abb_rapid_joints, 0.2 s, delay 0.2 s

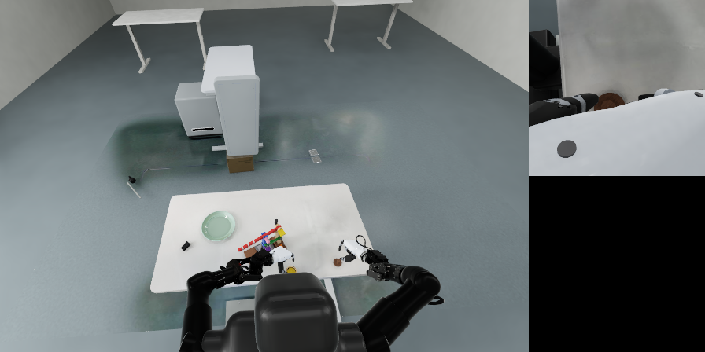R joints 86 -58 -56 86 -47 -25 11, 384 -353 83, 4 62 -79, 99 -12 -5, 37, tips -27 114 187, -32 174 207, -38 125 157, -59 130 148, -79 136 140. L joints -55 3 -10 -74 94 -13 18, 343 -85 69, -36 -39 -85, 78 -62 -6, 64, tips 9 102 196, 9 197 200, 23 127 151, 45 133 146, 66 138 140. Camera -45 34 1238, 65 -2 -76, -5 -100 -2
T_ROB_R: MoveAbsJ [86.3,-57.7,-55.5,86.0,-46.8,-24.8,11.1], vmax, fine, tool0;
T_ROB_R: g_MoveTo 37.2;
T_ROB_R: Set_thumb [-26.7,113.8,186.9];
T_ROB_R: Set_index [-31.7,173.7,206.9];
T_ROB_R: Set_middle [-38.2,124.8,157.0];
T_ROB_R: Set_ring [-58.6,130.3,148.2];
T_ROB_R: Set_little [-78.9,136.4,140.3];
T_ROB_L: MoveAbsJ [-55.4,3.1,-10.3,-74.4,93.5,-13.3,18.1], vmax, fine, tool0;
T_ROB_L: g_MoveTo 63.8;
T_ROB_L: Set_thumb [8.8,101.9,196.4];
T_ROB_L: Set_index [8.7,197.1,200.4];
T_ROB_L: Set_middle [22.9,127.2,150.8];
T_ROB_L: Set_ring [44.6,132.9,145.6];
T_ROB_L: Set_little [65.9,137.6,140.2];

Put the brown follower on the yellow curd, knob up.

T_ROB_R: MoveAbsJ [85.0,-60.0,-54.7,85.6,-57.8,-26.1,9.1], vmax, fine, tool0;
T_ROB_R: g_MoveTo 42.6;
T_ROB_R: Set_thumb [-26.7,114.1,186.8];
T_ROB_R: Set_index [-31.7,173.3,206.9];
T_ROB_L: g_MoveTo 68.9;
T_ROB_L: Set_thumb [8.9,102.5,196.5];
T_ROB_L: Set_index [8.8,196.4,200.6];
